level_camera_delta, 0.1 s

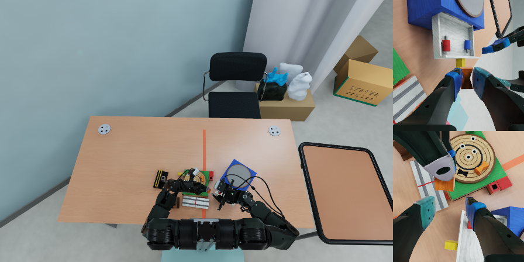R 92 1154 314, -64 67 37, 49 -2 87, 31. L 49 1163 332, 87 50 6, 47 -78 -40, 10. Camera 1320, 0 86 51, 100 0 0

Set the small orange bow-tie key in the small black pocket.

R526505500509475491490 L502498501500499498490
